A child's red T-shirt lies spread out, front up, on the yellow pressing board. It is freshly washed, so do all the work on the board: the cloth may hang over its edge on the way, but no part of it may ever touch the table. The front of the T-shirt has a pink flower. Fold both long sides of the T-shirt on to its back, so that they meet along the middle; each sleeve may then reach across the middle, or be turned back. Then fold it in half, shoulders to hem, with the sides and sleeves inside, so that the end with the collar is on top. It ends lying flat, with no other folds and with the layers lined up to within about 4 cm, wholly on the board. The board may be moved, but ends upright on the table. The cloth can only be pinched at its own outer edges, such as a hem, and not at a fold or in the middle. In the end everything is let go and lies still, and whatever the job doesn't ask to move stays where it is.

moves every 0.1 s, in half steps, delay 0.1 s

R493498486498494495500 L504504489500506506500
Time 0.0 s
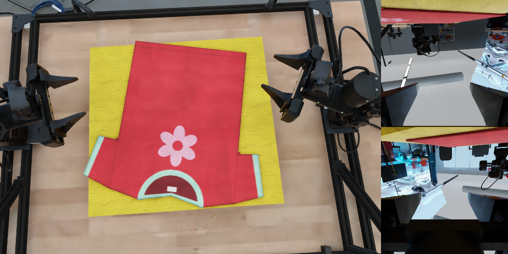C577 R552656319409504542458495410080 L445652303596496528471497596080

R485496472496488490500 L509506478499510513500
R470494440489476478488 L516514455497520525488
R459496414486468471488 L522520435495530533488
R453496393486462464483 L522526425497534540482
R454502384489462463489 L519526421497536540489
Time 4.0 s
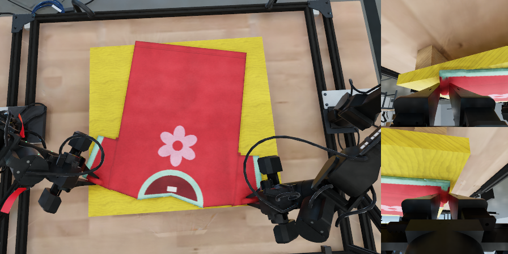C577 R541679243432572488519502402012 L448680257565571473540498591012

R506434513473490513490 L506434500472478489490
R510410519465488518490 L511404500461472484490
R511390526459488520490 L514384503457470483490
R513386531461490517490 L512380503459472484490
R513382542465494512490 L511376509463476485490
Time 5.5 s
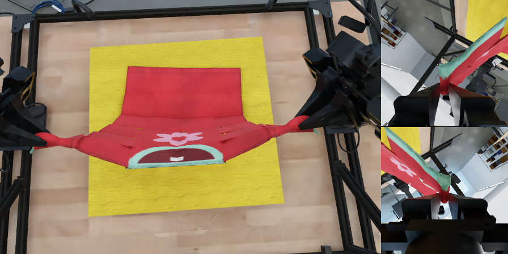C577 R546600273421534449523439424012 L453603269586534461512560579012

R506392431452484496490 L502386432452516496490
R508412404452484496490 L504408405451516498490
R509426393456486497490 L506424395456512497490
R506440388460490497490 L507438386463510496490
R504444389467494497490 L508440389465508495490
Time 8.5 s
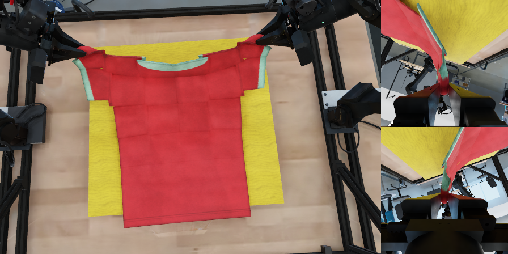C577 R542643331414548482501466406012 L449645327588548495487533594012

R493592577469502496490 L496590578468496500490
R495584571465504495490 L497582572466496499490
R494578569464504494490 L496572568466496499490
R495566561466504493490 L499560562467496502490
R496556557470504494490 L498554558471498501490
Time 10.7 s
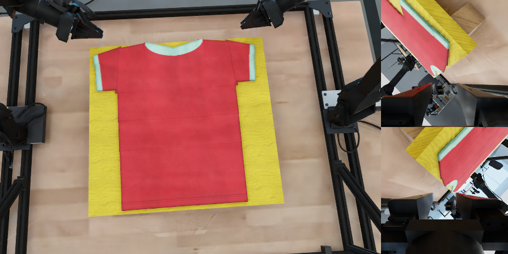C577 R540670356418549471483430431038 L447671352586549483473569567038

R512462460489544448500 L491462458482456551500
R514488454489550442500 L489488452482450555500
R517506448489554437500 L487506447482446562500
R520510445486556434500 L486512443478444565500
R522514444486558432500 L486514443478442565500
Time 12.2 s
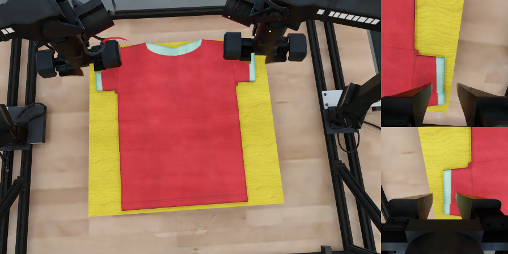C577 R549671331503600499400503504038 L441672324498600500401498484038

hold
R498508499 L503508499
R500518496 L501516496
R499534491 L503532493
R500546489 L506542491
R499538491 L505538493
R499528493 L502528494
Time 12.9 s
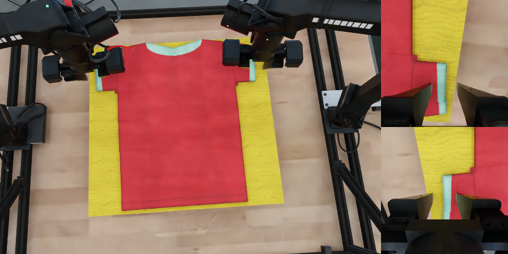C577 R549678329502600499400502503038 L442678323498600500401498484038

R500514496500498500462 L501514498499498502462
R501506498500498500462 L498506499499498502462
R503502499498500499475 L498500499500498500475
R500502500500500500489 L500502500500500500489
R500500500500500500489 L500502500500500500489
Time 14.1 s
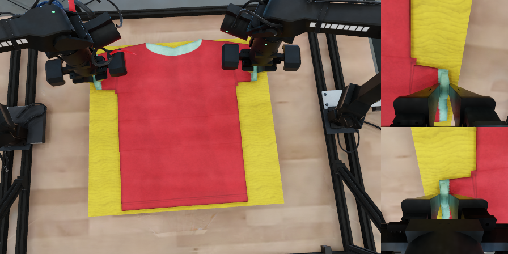C577 R549680329502600499400502503012 L442680322497600500401497483012

L538442502501500498490
L555418503500500496490
L569402504502500484490
L574402504501500477490
L582400505502500473490
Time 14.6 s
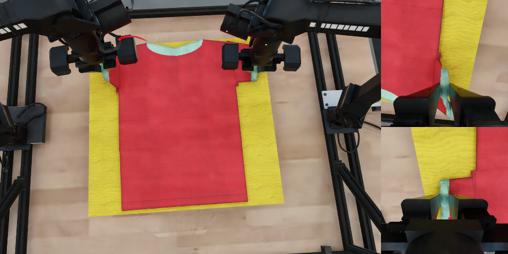C577 R549680329502600499400502503012 L452666323501600501401501484012

L585404504500500472490
L595420504501500470490
L604436505502500468490
L607472507501500477490
L607502509500500485490
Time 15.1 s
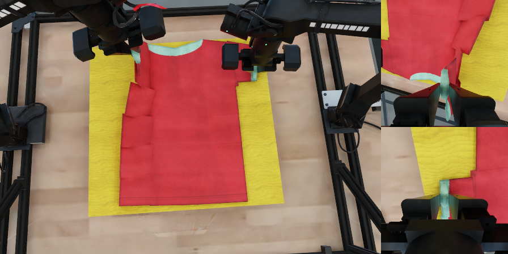C577 R549680328502600499400502503012 L476645325525597503405526484012

L595544506
L584566506
L544584503501500513490
L507588503499500523490
L464574498499500523490
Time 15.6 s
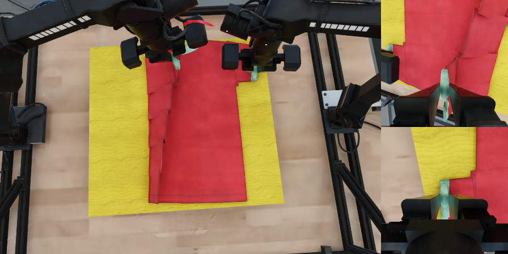C577 R549680328502600499400502503012 L497659326527596502405527484012

L435564495498500521490
L434560497499500519490
L445562497499500519490
L466552499500500515490
L481540499499500513490
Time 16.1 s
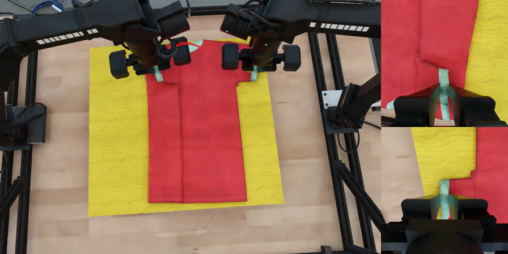C577 R549680328502600499400502503012 L483675325509600501402509483012

L493518501500500506527
L497506501499500502527
R490486498 L494486498501500498522
R484474498 L492474499500500496505
R460442499 L479444498501500487500
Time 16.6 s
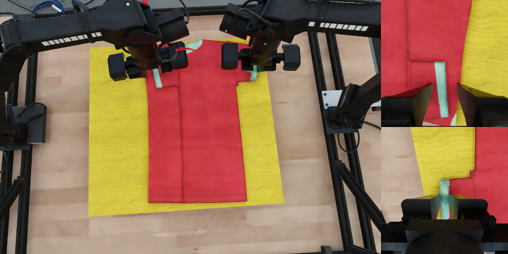C577 R548679328502600499400502503012 L481677325506600501402506483038

R443418496500500504490 L467426497500500483500
R429402493500500517490 L454434514513526477500
R426398492498500527490 L444450531528550474500
R419398493498500532490 L445470545538568476500
R414400493498500532490 L453480548541574478500
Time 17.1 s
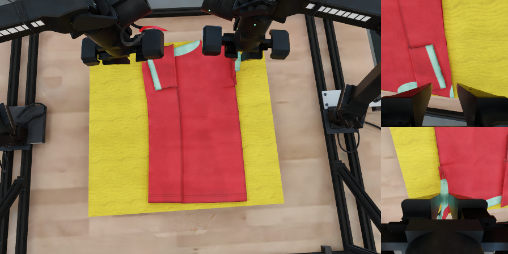C577 R532659327491600498400491503012 L471663329524597508403523507038

R404416492498500532490 L457490543543578479500
R398432491498500532490 L459494537544578477500
R393470491498500525490 L462498534543578474500
R393498493500500517490 L466498531541578473500
R402538493500500506490 L470500527541578473500
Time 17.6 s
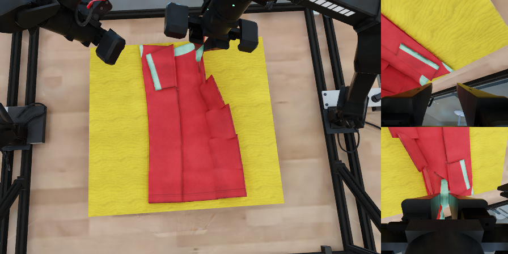C577 R508645326468595497405468503012 L461661340552584514437527573038

R414562493 L471500523543578474500
R454580497500500489490 L478504517540572475500
R491586501502500479490 L484504513538568476500
R535576503502500475490 L491502505526548484500
R562564506502500475490 L495502502515530489500
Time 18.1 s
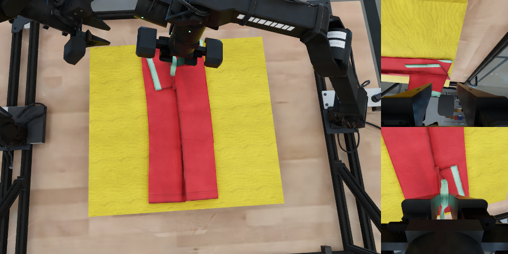C577 R495660324474597497403474503012 L456661345573569500493508599038

R563560504502500479490 L500500500506512496500
R552560504501500481490
R532550502502500486490
R517538500500500489490
R504518501
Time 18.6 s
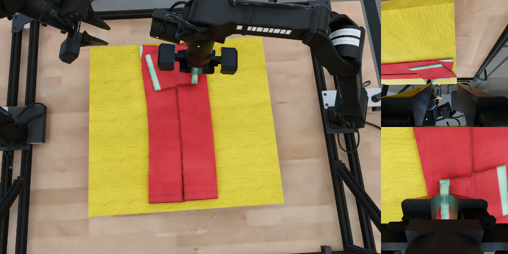C577 R509677326494600498400494503012 L455661345575566494507501600038

R500504500
hold
hold
R500498500500500500528
R498498499500500500528
R502482501503496503522
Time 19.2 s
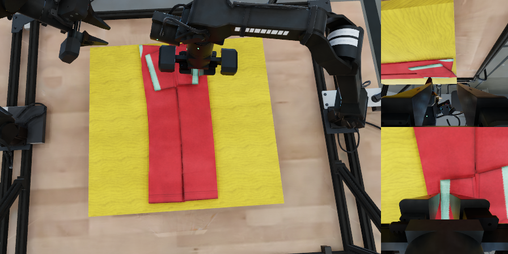C577 R509678326495600499400495503025 L455661345575566494507501600038

R508466501504492506505
R516444502509480510500 L506502500
R523426501513470512500 L512504503
R520448515522450520500 L526508506
R513478527529434529500 L536510508
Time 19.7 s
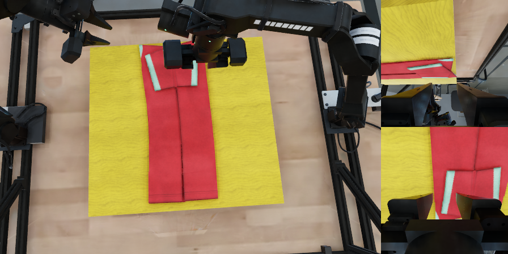C577 R512667326487599504402487486038 L457662345575566494507501600038

R506496543534422533500 L548516511
R502494555535418536500 L554518511
R498494558537416537500 L558518511
R496496557537416537500 L558516511
R485504554537416537500 L558518511
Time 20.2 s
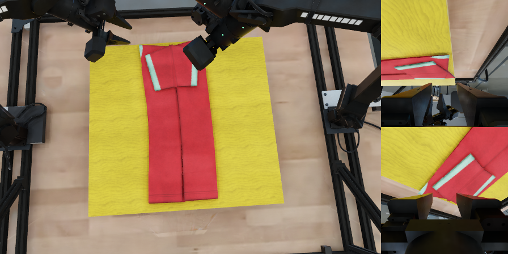C577 R513665338453588508441475423038 L469666348575566495506501600038

R475510550537416537500 L556518512
R465514544535420536500 L549516511
R462520536532424532500 L546514510
R471516525523446522500 L532510506
R479508515516464515500 L520506504
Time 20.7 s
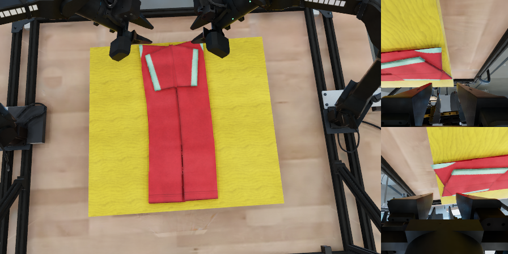C577 R506669349429569487510492401038 L482670350575566495506501600038

R491502507506484507500 L508504501
R497500503501496503500 L504502500
hold
hold
hold
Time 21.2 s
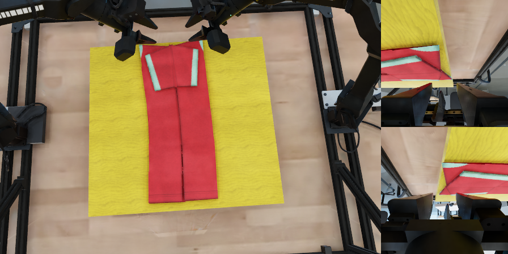C577 R504670350427567482521497402038 L484670351575566495506501600038

hold
R495504496502498501500 L493504497
R490510492 L487512490500498500500
R488528493500496500500 L485532490
R489544496 L487546490500496500500
R494542498 L492540493
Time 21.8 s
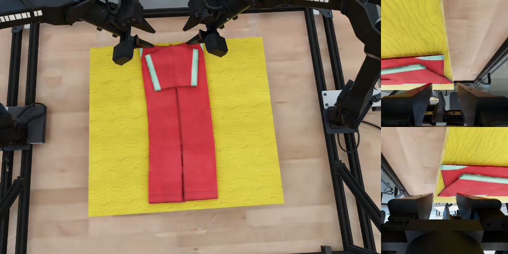C577 R503674349427566482523498403038 L482674349575566496505501600038

R498530499 L496530499
R500512500500500500462 L500514500498500499462
R500506500500500500462 L501506498498500499462
R503506499498500499475 L501502498500502500475
R502506501500500500489 L498502499499500502488
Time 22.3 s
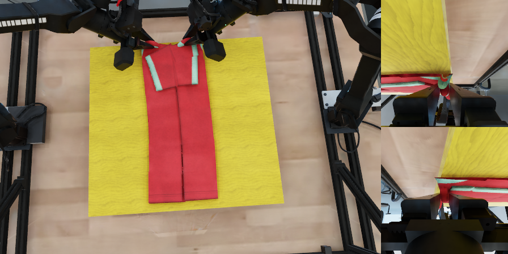C577 R502678348427565480524498403013 L481679349575566496504501600013

R502506501501500498489 L499502502499500502488
R501506503501500498489 L500502500500500500488
hold
hold
hold
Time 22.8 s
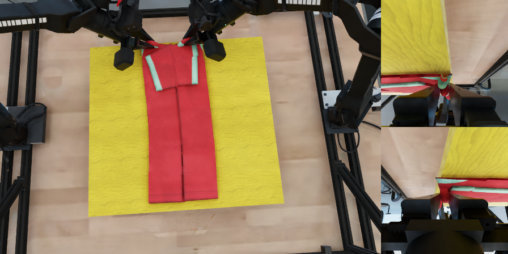C577 R502678348427565480524497403012 L481679349575566496504501600013

hold
R501486496504500500490 L499484497506500500490
R502470494511500500490 L500468496513500501490
R505432487525500502490 L502432486525500502490
R505398476535500505490 L503402475533500503490
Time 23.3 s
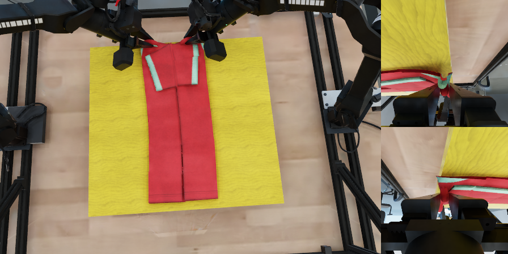C577 R503677349428567483523500403012 L481677348575567499504497600013

R506378457536498506490 L506384459536500502490
R508376447535498505490 L505384450535500503490
R512382434535500505490 L507390436533500503490
R515388426536500506490 L508394428533500503490
R516400414537500504490 L508404415536500502490
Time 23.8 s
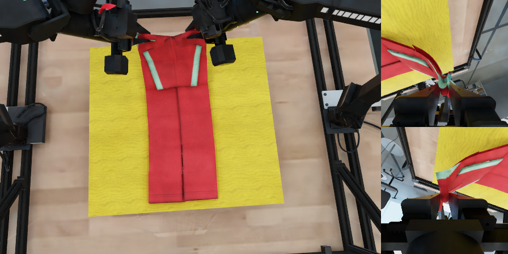C577 R504648336426567505524533409012 L483648336572566520506465594013

R517408403537498504490 L509410409538500502490
R517426393537498504490 L511430397538500502490
R517440384536500506490 L510446390536500502490
R513458376532500506490 L512464380533500503490
R515468377530500506490 L511472377532498502490
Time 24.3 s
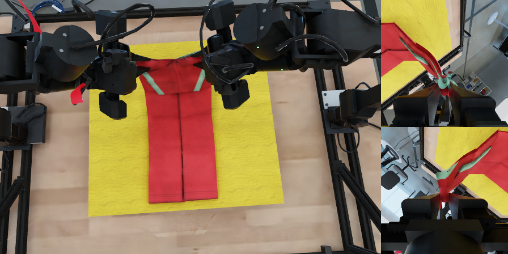C577 R508630310424560525524562425012 L486629310571559539510437577013

R512496375526500504490 L510500379527498502490
R509516376525500503490 L511520377523500501490
R507540380518500503490 L510542385519500501490
R506550384514500503490 L509552387517500500490
R504568394512500503490 L507570397513498501490
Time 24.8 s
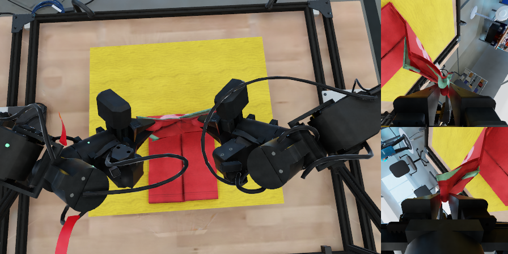C577 R511633279422551537523578442012 L489633279571550551512421561013

R504580400510498502490 L507580403511498500490
R501590412 L507590412
R501592418 L504596420
R500594425 L503598428
R498592430 L503594434
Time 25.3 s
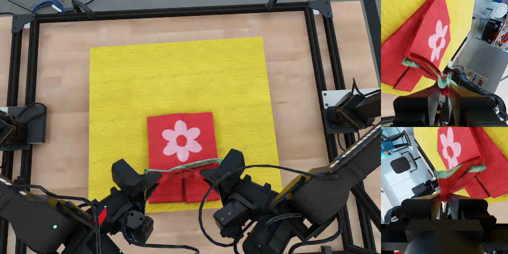C577 R512656257421547540522582447012 L490655256570546554512417555013

R498578436494500500490 L503580439494500500490
R499564439487500499490 L504566441488500497490
R498544452485500500490 L503552456487500499490
R499534465486500498490 L503540471487500499490
R499516480492500499490 L501520487491500501490
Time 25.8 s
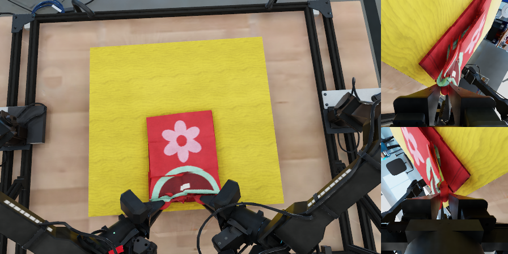C577 R512673244422549538522579443012 L490672243571548551511421560012

R500502489 L501506498
R500500496
hold
hold
hold
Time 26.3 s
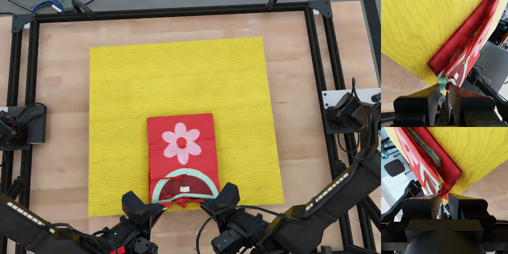C577 R512674242422550537521578441012 L490673242571549550511422562012

hold
hold
R500498500498498499522 L500500500500500500521
R500498500500498500522 L500498500500500500521
R508486490494500500519 L491488490494500500519
R517474485485502500500 L482476480486500497505
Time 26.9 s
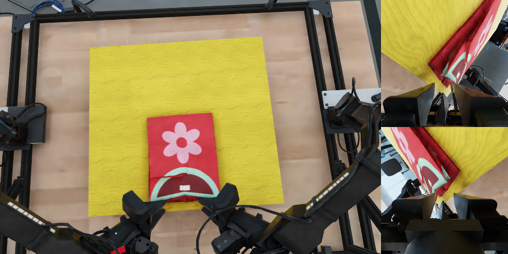C577 R512674241422551535523577440031 L490674242571550550511423562031

R546450477468500498505 L454450471469500496505
R570432476458500498500 L427434466458500496500
R596426491452500496500 L402428480454500497500
R609432507452500496500 L390432494455500495500
R612448526461500495500 L390444512461500495500
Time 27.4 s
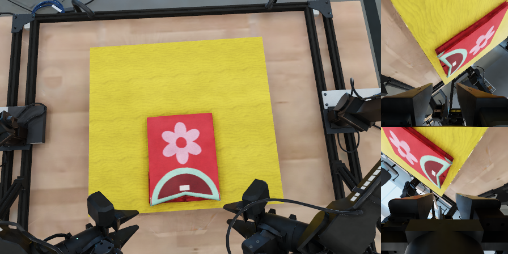C577 R525662237423560522523558422037 L477662236572559536508441580037

R608456537467500497500 L395454520467500497500
R577472533479500498500 L423474521479500498500
R550484525487500499500 L450484517487500499500
R523494513 L477494510
R507498505 L492496503
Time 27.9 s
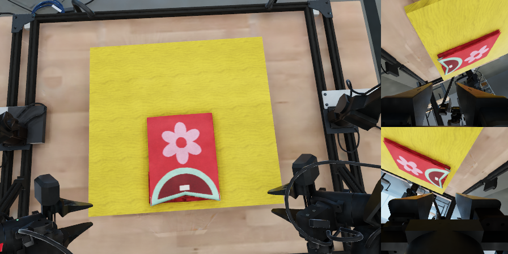C577 R548651244425565506524536410037 L455651239574564520507463593037

hold
hold
hold
hold
hold
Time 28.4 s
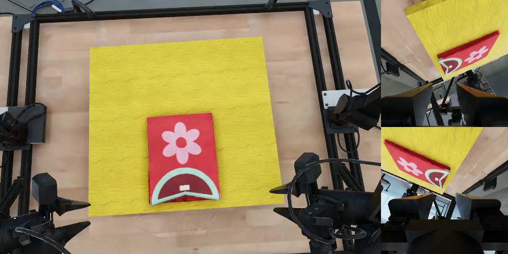C577 R548651244425565506524536410037 L454651240574564520507463593037

hold
hold
hold
hold
hold
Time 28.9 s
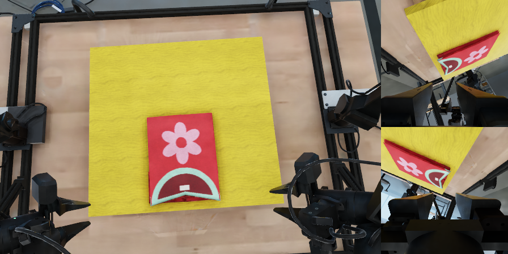C577 R548651244425565506524536410037 L454651240574564520507463593037

hold
hold
hold
hold
hold
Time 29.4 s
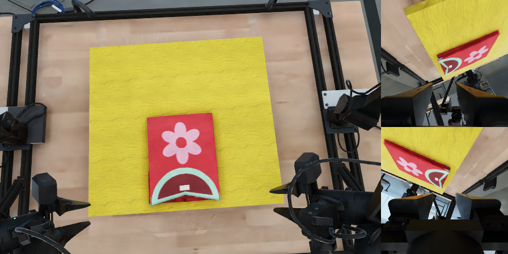C577 R548651244424565506524536410037 L454651240574564520507463593037

done
